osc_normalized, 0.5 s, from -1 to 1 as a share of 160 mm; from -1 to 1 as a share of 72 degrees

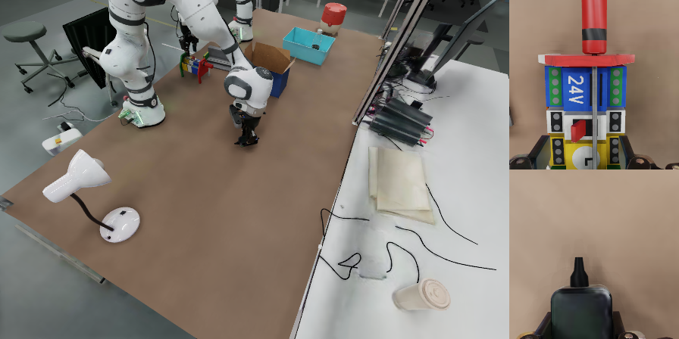R 519 -464 42, -14 -13 -98, -71 70 1, 48. L -31 -91 150, 0 -1 -100, -1 -100 1, 61. Camera 844 -1147 858, -21 55 -81, 90 44 6

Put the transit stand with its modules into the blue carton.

[-0.107, 0.357, 0.633, 0.000, 0.000, 0.000, 0.84, 0.000, 0.000, 0.000, 0.000, 0.000, 0.000, -0.39]
